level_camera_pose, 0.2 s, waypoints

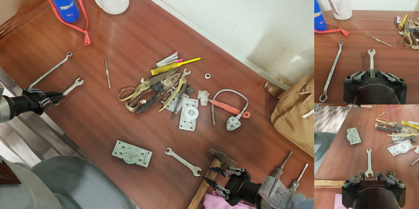R 143 693 82, -53 75 39, 59 0 81, 28. L -316 719 337, 49 70 53, 74 0 -68, 12. Camera 751, 0 92 39, 100 0 0
R536673270447575539559500581028 L421680334549570553574500432012

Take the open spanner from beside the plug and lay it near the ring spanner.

R536673270447575539559499581028 L420685335548570553574500433024
